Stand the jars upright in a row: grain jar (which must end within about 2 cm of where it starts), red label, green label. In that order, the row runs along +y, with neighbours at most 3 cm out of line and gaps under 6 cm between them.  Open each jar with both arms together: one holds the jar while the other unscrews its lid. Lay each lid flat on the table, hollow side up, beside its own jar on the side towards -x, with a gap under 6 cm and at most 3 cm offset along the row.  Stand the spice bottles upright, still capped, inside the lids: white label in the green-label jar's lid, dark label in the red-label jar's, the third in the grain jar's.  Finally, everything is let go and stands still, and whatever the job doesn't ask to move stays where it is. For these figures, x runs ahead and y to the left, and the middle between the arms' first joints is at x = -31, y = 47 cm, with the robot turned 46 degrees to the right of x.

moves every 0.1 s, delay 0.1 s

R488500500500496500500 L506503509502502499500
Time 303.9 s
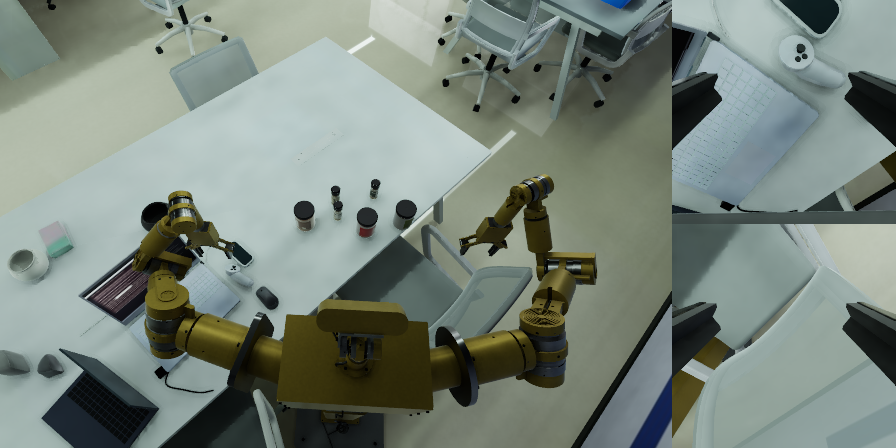C561 R633816392499600496600501498092e666764358 L396813385500600499600500494092e358766361

R474501499500492501500 L511507518505503497500
R448500499501483502500 L522512534510506494500e492501491
R429499499501475502500e460490520 L532517548514508492500e494506489
R420497499501472502500e454484522 L532518548515509493500
R423494500501471501500 L537517546516510492500
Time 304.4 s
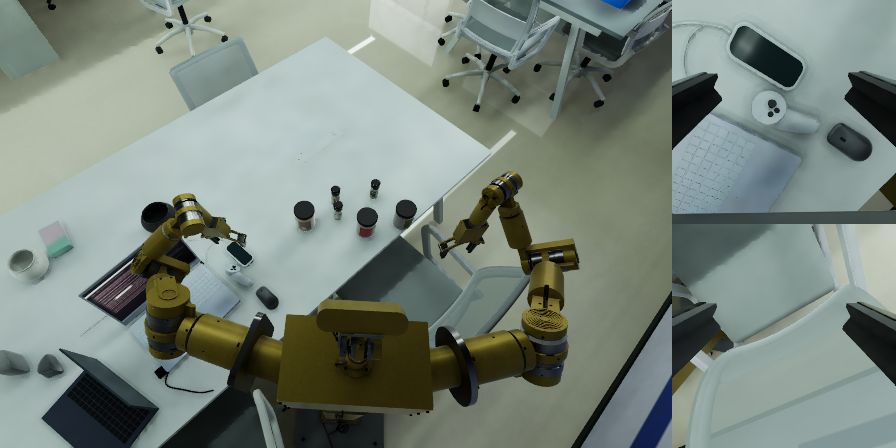C561 R611817393500600496596501527092e653763364 L409818403512598516598491482092e357769358

R423492499500471502500 L539515541518510492500
R425490497500471502500 L538515535518510493500
R428489497501471502500e448475510 L538513527517510494500
R431487497501472501500e449472507 L538511522518509494500
R437484497501472500500 L538508516519509495500
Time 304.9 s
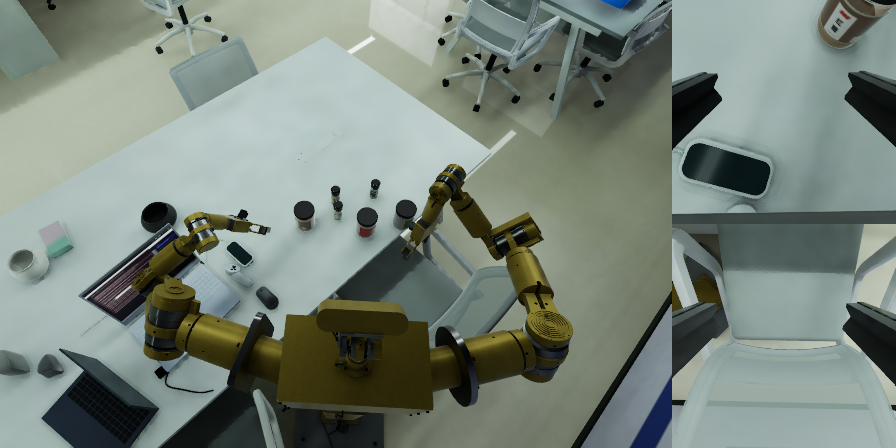C561 R574814395500600498567501574092e626753372 L432823425533583545590486460092e357780346

R437483496500471501500 L538508510518509496500
R441482496500472501500 L538506504518508496500e511529459
R444480495500472501500 L538503500518507496500e514529456
R449479495500473501500 L534508498514506497500
R453478494501475501500 L529511500510504498500
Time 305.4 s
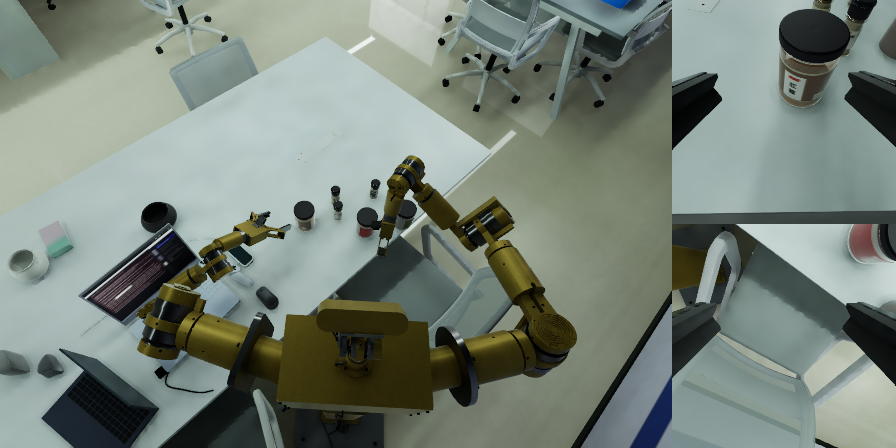C561 R544805396501600499518500598092e600738372 L452822432548559565582496443092e361793328

R467483494500482500500 L520513504505502499500
R479488495499489500500 L513513506
R489494496499495501500 L507508507
R495498496 L505504505
R498500497 L502501502
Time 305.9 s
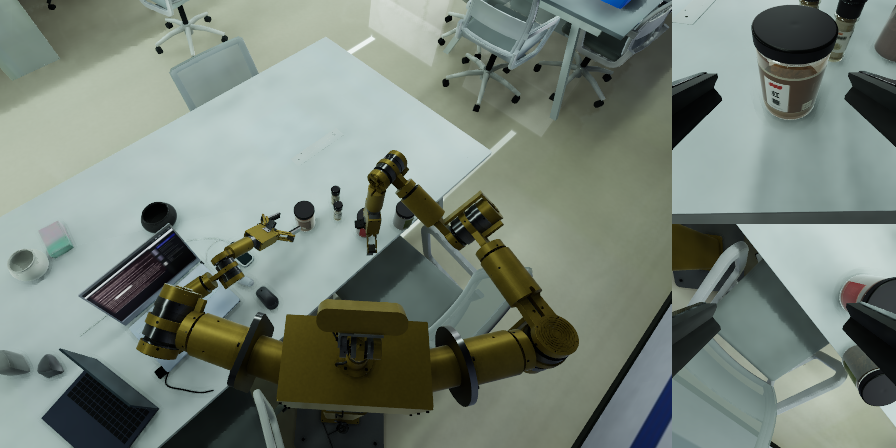C561 R533799396501600501494499600092e588727368 L460828434550554567581498441092e366798324

R498500497
R498500497
R499500497
R499500498
R498500498
R498500497
R498500497
R498501497
R498501497
R499500497
R499500498
R498500498
R498500497
R498500497
R498500497
R499500497
R499501497
R498501497
R498500497
R498500497
R498500498
R499500498
R499500497
R498500497
R498500497
R498501497
R499501497
R499500497
R498500498
R498500497
R498500497
R499500498
R499500497
R498501497
R498501497
R498500497
R498500497
R499500497
R499500497
R498501497 L504504502
R498501498 L508509505
R498500497 L516516510
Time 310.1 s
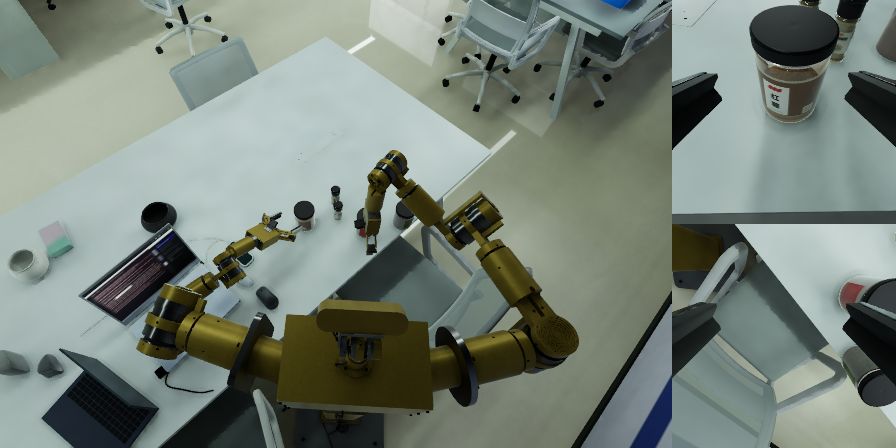C561 R532799396501600501494499600092e588727368 L462830435550554568581499441092e369799325

R499500497 L521521516
R499500498 L521522520
R498500497 L519521522
R498500497 L516517520
R498500497 L514514518
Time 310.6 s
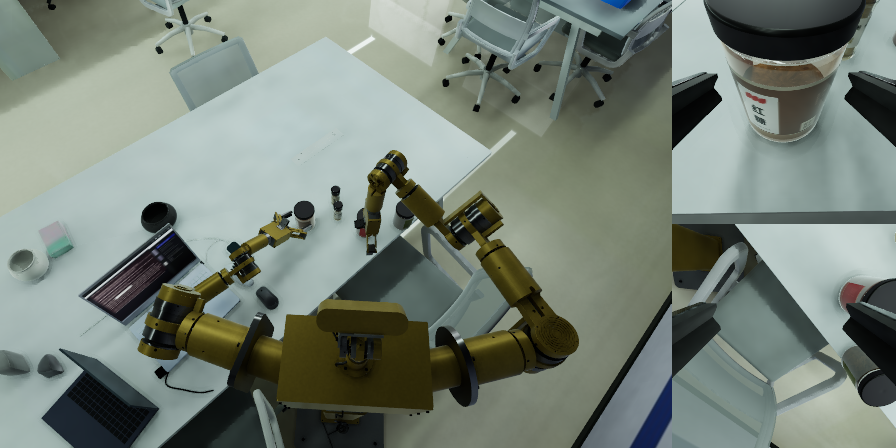C561 R532799396501600501494499600092e588727368 L471841444550554568581499441092e378801329

R499501497 L510508512
R499501497 L506503507
R498500497 L503501503
R498500498
R498500498 L500500500501500500460
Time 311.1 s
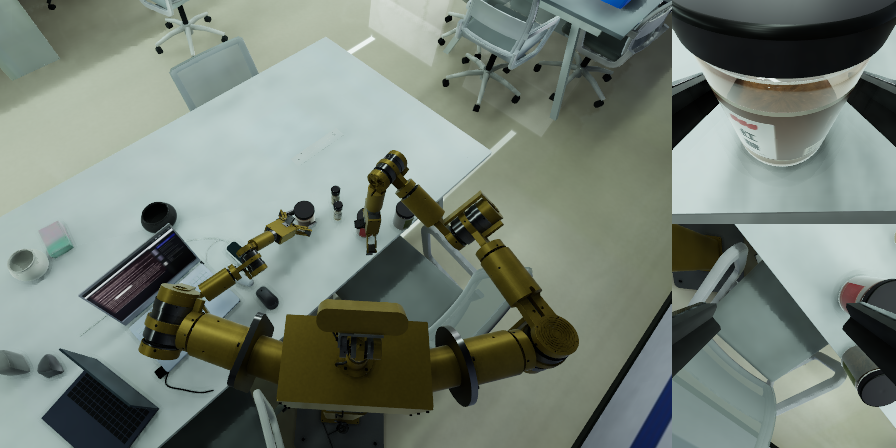C561 R532799396501600501494499600092e588727368 L474844449550554568581499441092e383802332

R498500497 L500500500501500500460
R498500497 L501500499500500499460
R499500497 L500500499500500500460
R499500497 L500501499500500500460
R499501498
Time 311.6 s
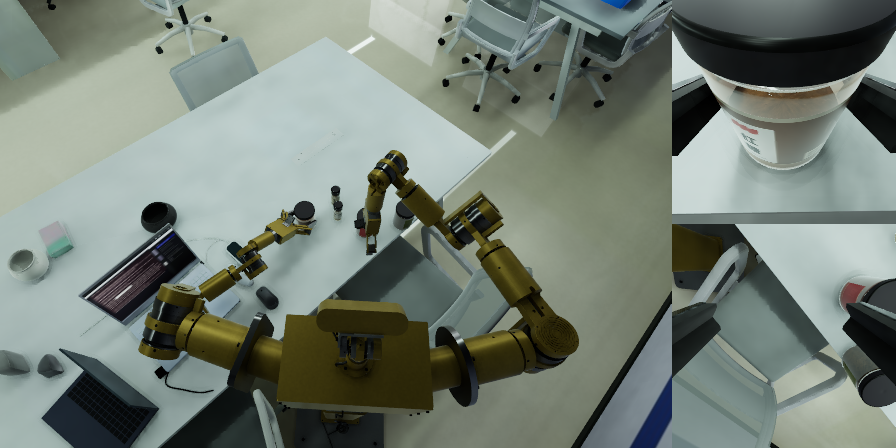C561 R532799396501600501494499600092e588727368 L475843449551552568581500441082e383802332

R499501498
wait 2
R499500498
R499500498
R499500499
hold
L499495499
L497490497
L506486488500501500490
L516484479500503500490
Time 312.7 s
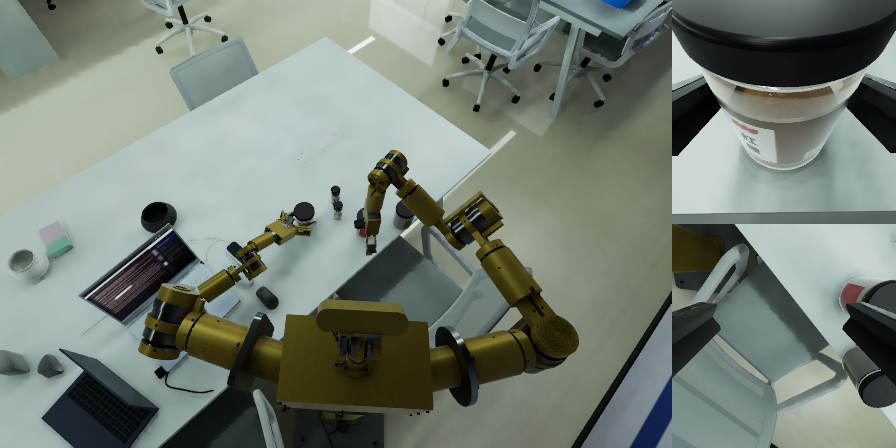C561 R532799396500600501494500600092e588727368 L475842446551553568580499441082e383802331

L531488469500505500490
L541495463500505500490
L547496460500505499490
L548497460499506499490
R500505500 L548498460499506499490
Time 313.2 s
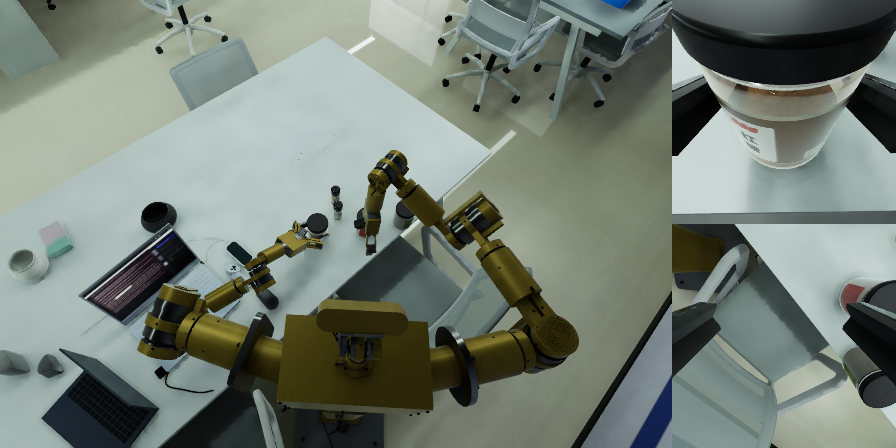C561 R532799396500600500494500600092e588728368 L491838429555554563575500434082e389805325

R500511500 L548497461500506499490
R501523500 L549498460500506499490
R501531500 L549498460500506499490
R501531499 L547498462500505499490
R501528499 L544498465500505500490
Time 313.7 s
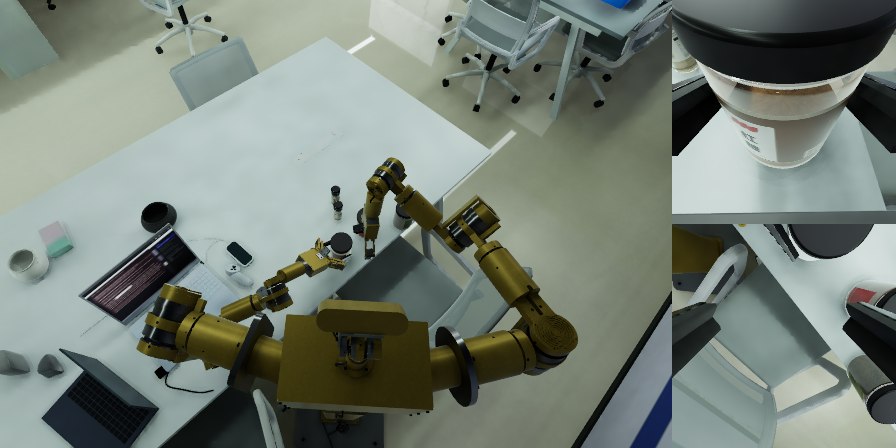C561 R531809395500600500493500600092e589733368 L515838407562554557568500426082e401808318

R501519499 L533499475500504500490e515500498
R501512499 L521498485e508499502
R501506500 L509499494
R501502500 L503499499
hold
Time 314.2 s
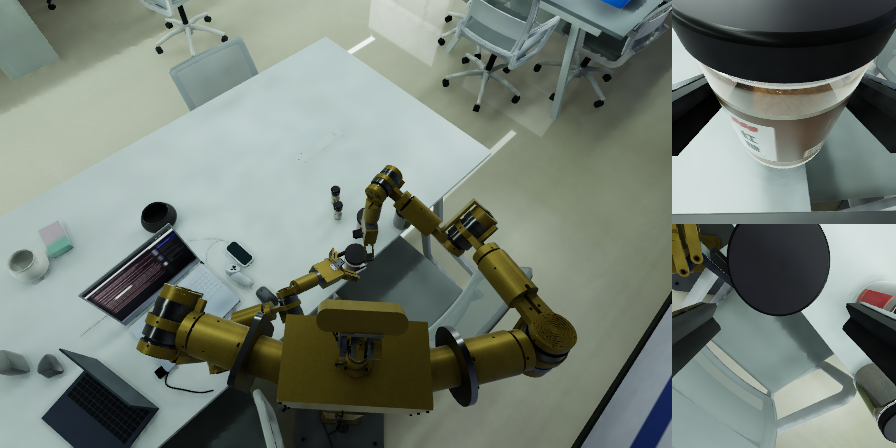C561 R531816395500600500494500600092e590738368 L527838397564554555564500424082e408808316

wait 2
R499506500
R499512499
R499517497
R498520497
R493515497
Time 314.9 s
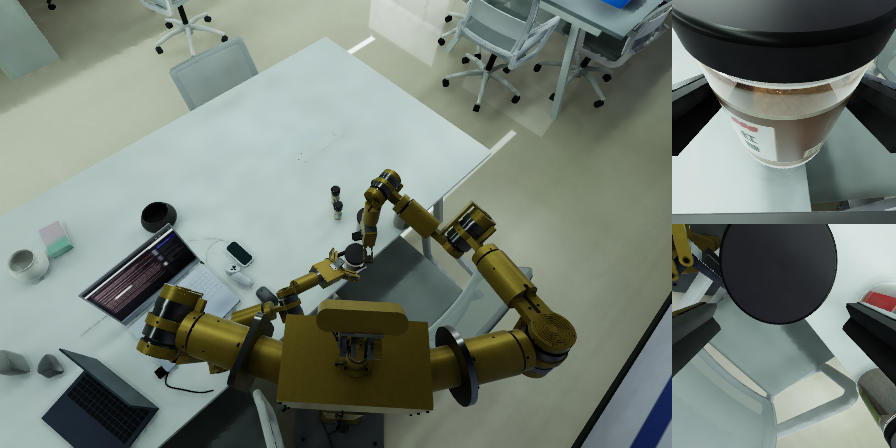C561 R531821395500600500494500600092e590741367 L527838397564554555565500424082e408808316

R488510497
R484504497
R482501497
R485500497
R489499497
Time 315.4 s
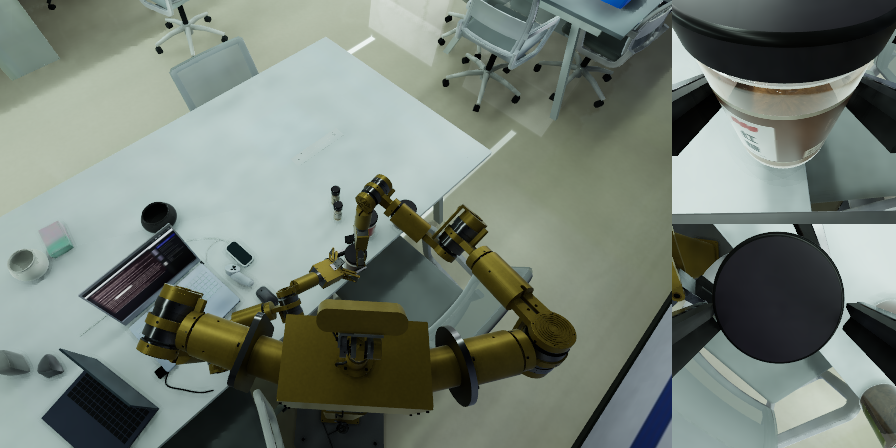C561 R525826395500600500494500600092e584740364 L527838397564554555565500424082e408808316

R494499498
R498499499
R500499500500500500460
R500499500500500500460
R500499500500500500460
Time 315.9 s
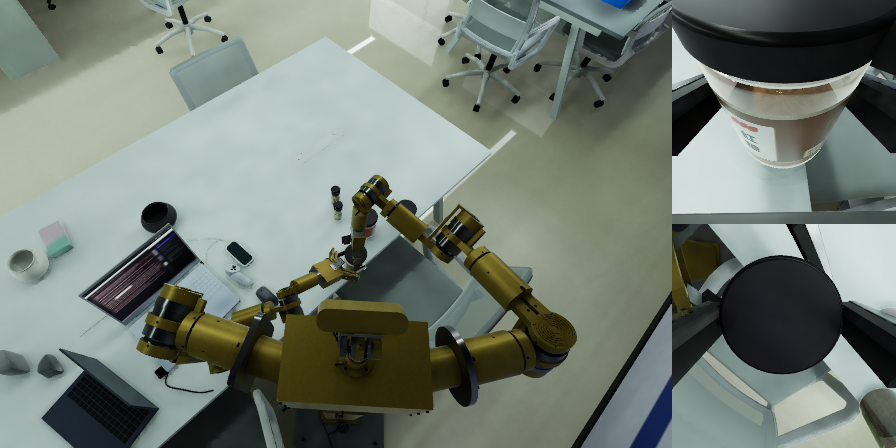C561 R522826394500600500494500600083e581738363 L527838397564554555565500424082e408808316

R500500500500500500460
R500500500500500500460
hold
R500499500500495500490
R500499500500489500490
R500498500501477500490
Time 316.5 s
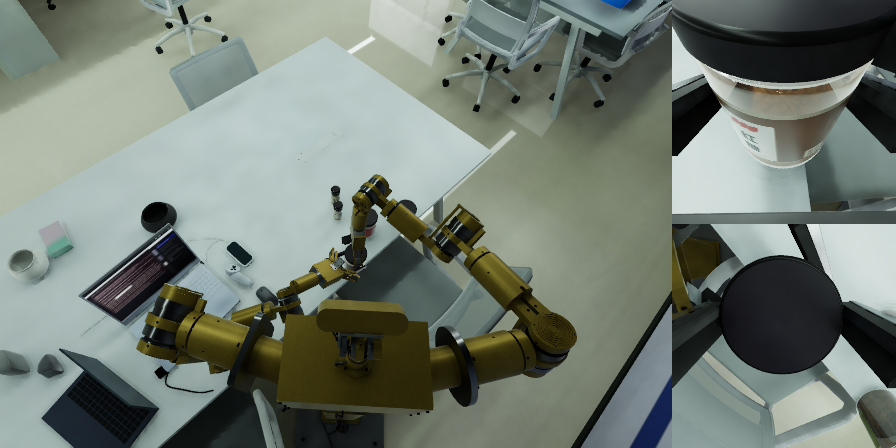C561 R522825394500600500489500599083e581738363 L527837397565553555565500424082e408808316

R500497500501467500490
R500498501500463500490
R500497501500462500490
R500496501500462500490
R500497501500462500490
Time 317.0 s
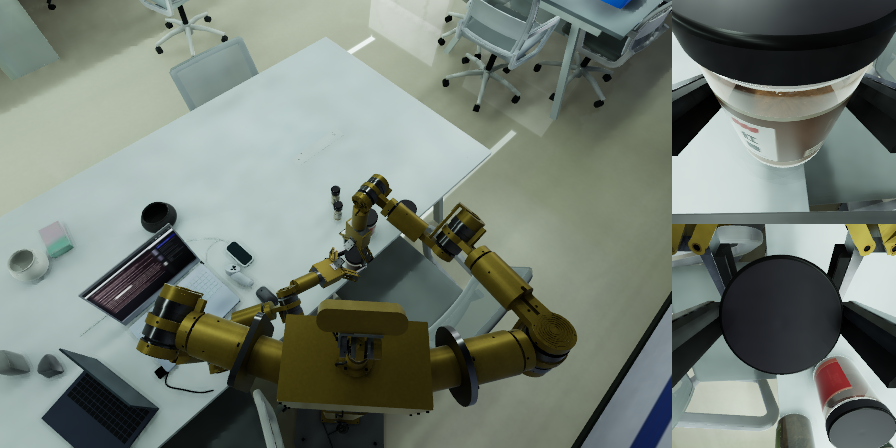C561 R523824394501600499429501571083e581737363 L527836398565553555565500424082e408808316

R500498500501462500490
R500498501501462500490
R500496501500471500490
R500493500500482500490
R500493500500491500490
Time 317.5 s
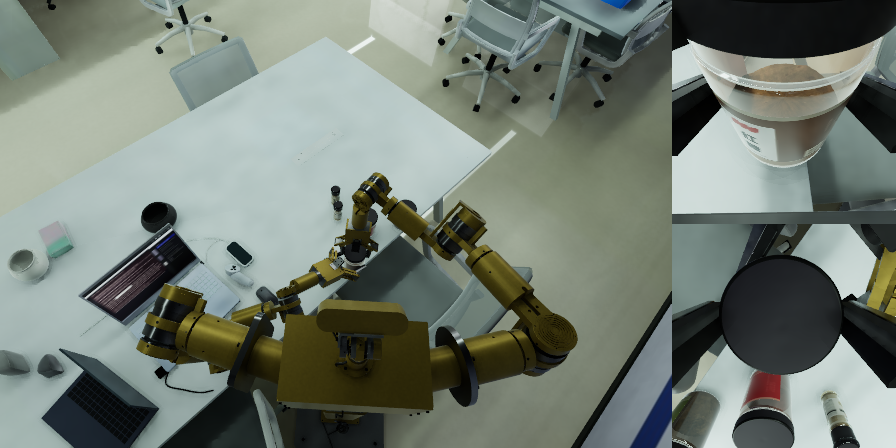C561 R522822394500600500401500512083e582735363 L527837398564553555565500424082e408808316

R500494501
R500497501
hold
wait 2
R500493500 L493499504
R500486500500501500490 L486498508
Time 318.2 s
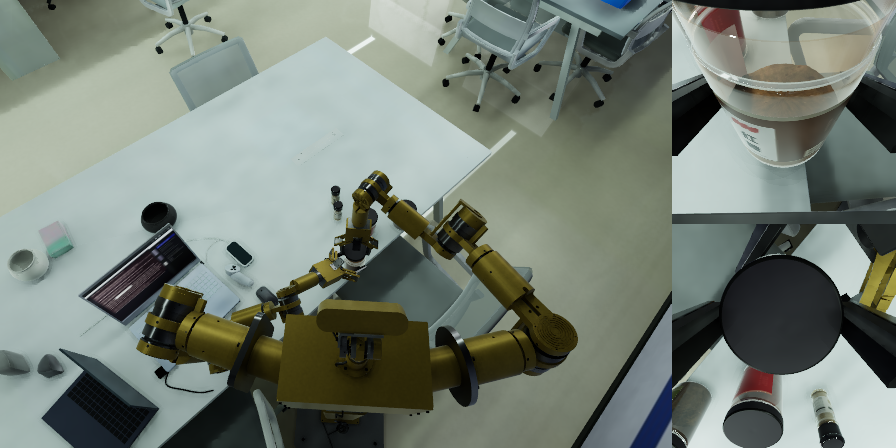C561 R523820395501600500400501508083e583734365 L527837397565553554564499424082e406808317

R498482507499511506490 L470498520500498500490
R496481512498521512490 L458497529500496500490
R500484518496525514490 L451497534500495501490
R500487519494527516490 L450498536500495501490
R500488520492528516490 L451499539501495500490
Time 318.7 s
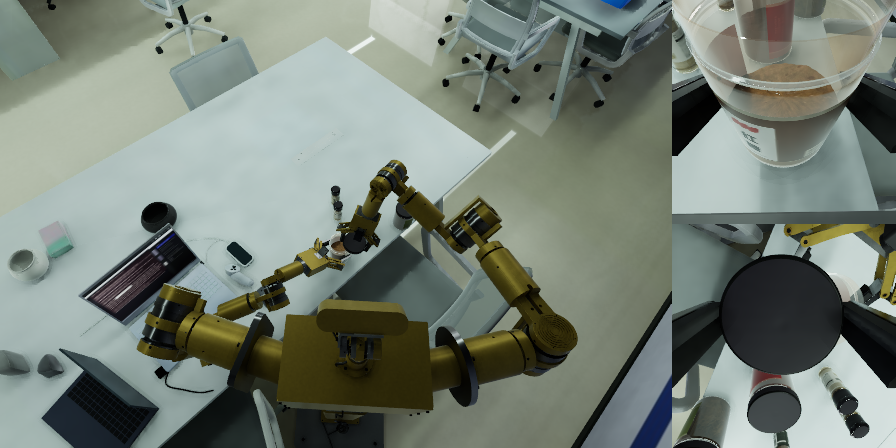C561 R520810399482598499409484539083e594737369 L510836410562554557568498427082e396806322

R501489520491527515490 L452500540501495500490
R500488519489526515490 L452502542500495501490e470488520
R500488518487525515490 L454501543500495501490e472486521
R500488518485525515490 L455501545501495501490
R500489517484525515490 L456503545501495501490
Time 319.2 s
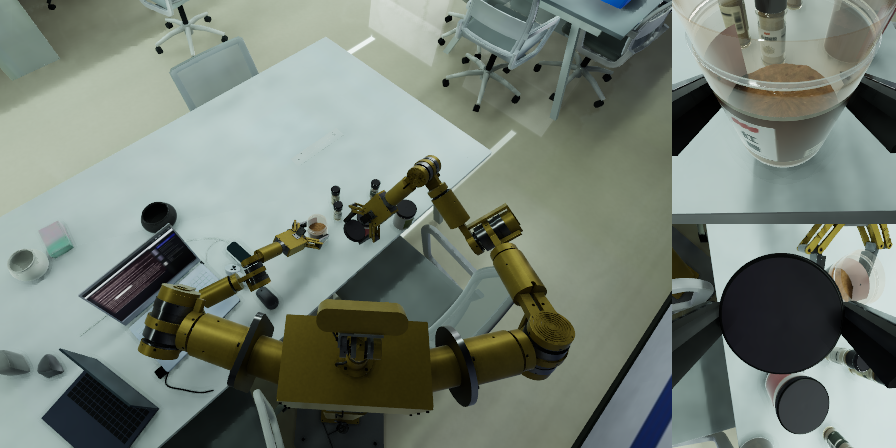C561 R518802408452588497448474581083e611748373 L487836432557553562574498433082e382802330

R500489517482523515490 L466508538501496501490
R500489517480522515490 L475511531501497500490
R499488517478521514490 L488514518
R499489517478519514490 L496516508
R498488517477519515490 L499511502
